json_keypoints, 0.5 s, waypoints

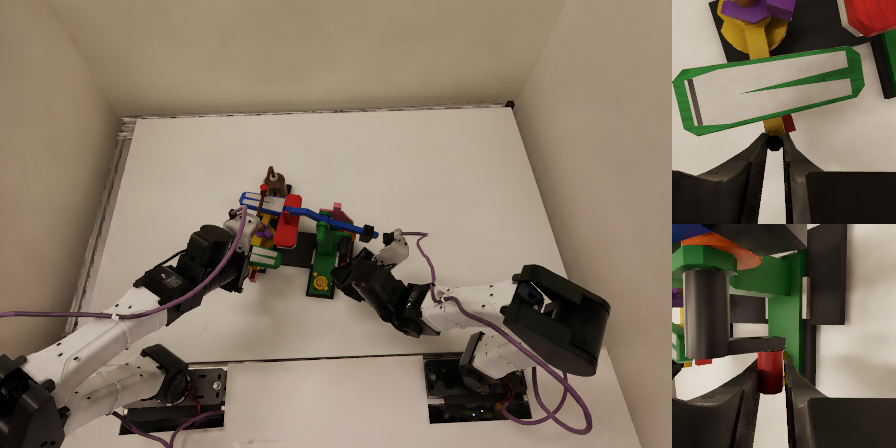R 220 -39 70, 78 37 -51, -13 -70 -70, 16. L 224 168 95, 62 -31 -72, -46 -89 -1, 12. Camera -169 -24 945, 51 -1 -86, -4 -100 -1
{"right": {"points": [126.2, -83.2, 130.9, 221.9, -26.3, 82.7, 217.4, -51.2, 57.5]}, "left": {"points": [149.4, 205.9, 180.9, 216.8, 154.0, 94.8, 231.4, 182.4, 95.0]}}

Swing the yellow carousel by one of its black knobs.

{"right": {"points": [126.0, -83.7, 129.9, 221.8, -26.9, 82.0, 217.7, -50.8, 57.7]}, "left": {"points": [140.8, 126.8, 180.3, 225.1, 106.8, 96.1, 227.0, 134.2, 95.9]}}
